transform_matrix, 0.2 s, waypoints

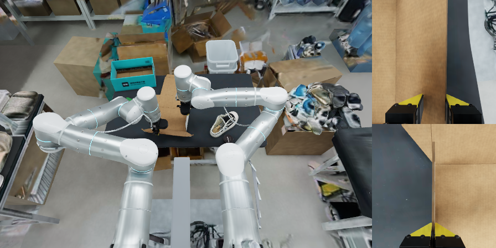R 706 0 92, -1 -4 -100, 14 99 -4, 2. L 570 213 58, -1 0 -100, -99 14 1, 26. Camera -117 -18 1266, 53 2 -85, 0 -100 -2
right matrix: -0.991 0.136 -0.005 0.706 0.136 0.990 -0.044 0.000 -0.001 -0.044 -0.999 0.092; gripper: 0.002
left matrix: -0.135 -0.991 -0.013 0.570 -0.991 0.135 0.001 0.213 0.001 0.013 -1.000 0.058; gripper: 0.026

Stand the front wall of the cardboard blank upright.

right gripper: 0.000
left matrix: -0.134 -0.991 -0.003 0.583 -0.991 0.134 0.000 0.213 0.000 0.003 -1.000 0.071; gripper: 0.020
